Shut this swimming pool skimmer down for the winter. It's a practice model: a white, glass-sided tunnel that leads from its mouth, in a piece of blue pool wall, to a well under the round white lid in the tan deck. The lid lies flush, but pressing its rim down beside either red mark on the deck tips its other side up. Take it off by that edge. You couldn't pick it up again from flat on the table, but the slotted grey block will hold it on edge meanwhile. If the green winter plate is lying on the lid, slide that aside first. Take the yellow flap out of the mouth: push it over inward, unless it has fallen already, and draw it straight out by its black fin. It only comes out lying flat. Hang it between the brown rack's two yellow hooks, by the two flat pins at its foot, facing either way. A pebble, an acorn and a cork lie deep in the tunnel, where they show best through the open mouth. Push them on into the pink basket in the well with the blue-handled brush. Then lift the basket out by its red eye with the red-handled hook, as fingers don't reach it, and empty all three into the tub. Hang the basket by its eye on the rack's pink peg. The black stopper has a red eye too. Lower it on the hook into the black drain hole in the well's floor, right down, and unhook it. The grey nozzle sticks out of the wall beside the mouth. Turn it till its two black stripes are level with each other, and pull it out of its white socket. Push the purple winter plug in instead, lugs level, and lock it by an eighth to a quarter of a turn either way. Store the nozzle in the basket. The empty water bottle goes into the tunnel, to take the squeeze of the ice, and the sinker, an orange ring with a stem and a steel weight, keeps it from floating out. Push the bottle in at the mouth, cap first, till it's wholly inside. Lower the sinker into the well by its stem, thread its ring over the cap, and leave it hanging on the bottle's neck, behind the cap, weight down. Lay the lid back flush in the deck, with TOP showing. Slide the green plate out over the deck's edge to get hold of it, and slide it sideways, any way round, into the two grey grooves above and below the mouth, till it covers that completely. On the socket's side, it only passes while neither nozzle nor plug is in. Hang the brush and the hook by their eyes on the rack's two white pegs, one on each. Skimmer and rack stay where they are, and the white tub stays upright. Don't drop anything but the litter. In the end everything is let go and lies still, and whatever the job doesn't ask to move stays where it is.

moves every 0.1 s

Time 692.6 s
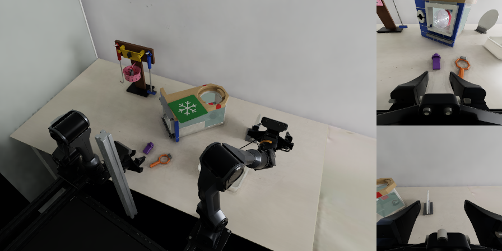C548 R582695422540534585590500457099 L447737420550548572583498444048

L494495496508494497500
L494495496508494497500
L496496498506495498500
L498497500504497498500
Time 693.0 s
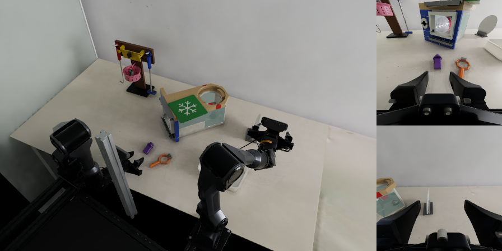C548 R582695422540534585590500457099 L446736419548541577585501447048

L499498501502498499500
L499498501
L499498501
L499498501
hold
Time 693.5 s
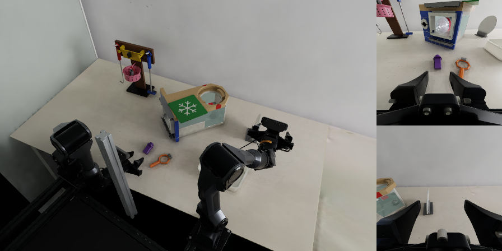C548 R582695422540534585590500457099 L446736419548541578585501447048

hold
hold
hold
hold
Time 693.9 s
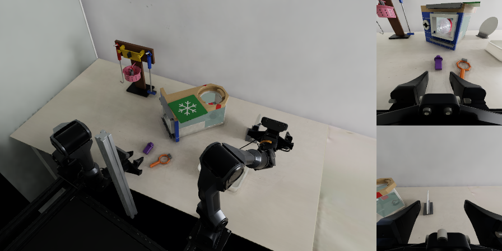C548 R582695422540534585590500457099 L445736419547540579586500448048

hold
hold
L507506512
L512511521500499500500
L515513525
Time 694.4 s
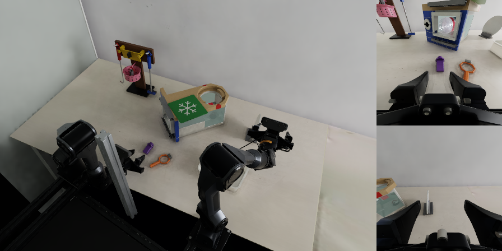C548 R582695422540534585590500457099 L447738423545540580587501450048

L513510518
L512508514
L511508512
L510507512
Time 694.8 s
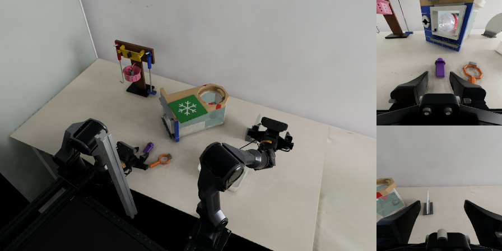C548 R582695422540534585590500457099 L450741429546540580586501450048

L508505508
L507504507
L506504506
L506505507
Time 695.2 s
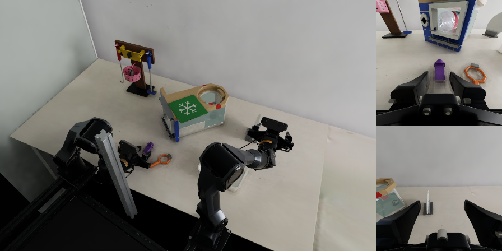C548 R582695422540534585590500457099 L452742431546540579586501449048

L506505507
L506504507
L505503505
L503502503
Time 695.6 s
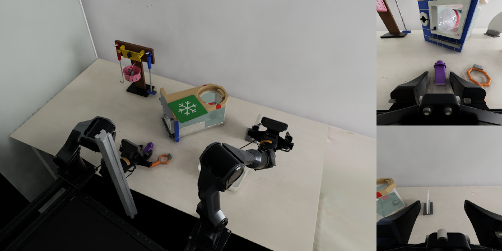C548 R582695422540534585590500457099 L453743433546540579586501449048

L502502501
L502501500500500499460
L502501500500500499460
L502501500500500500466
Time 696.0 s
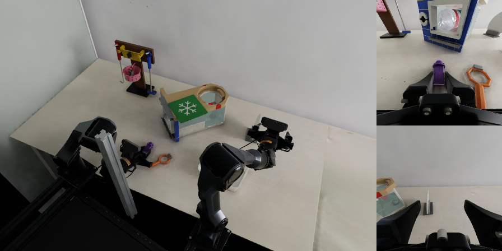C548 R582695422540534585590500457099 L453743433546540579586501449024

L501501501499499500477
L500501501499500500477
L499501501499500500477
hold
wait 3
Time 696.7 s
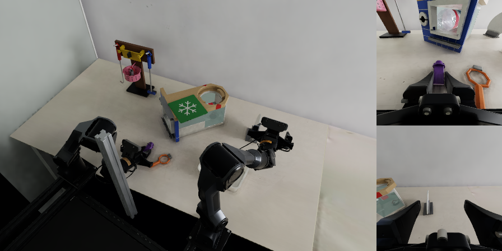C548 R582695422540534585590500457099 L454743433546539579586501449024

hold
hold
hold
L501486500
L501472501
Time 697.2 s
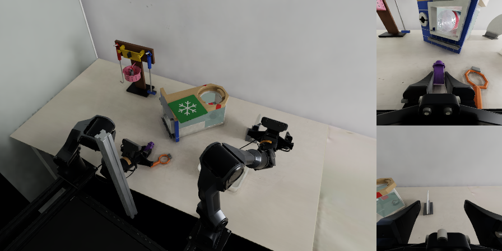C548 R582695422540534585590500457099 L455741433547540579586498449024

L503468514499505502490
L501473528498509504490
L500484526498509504490
L503490523498512504490
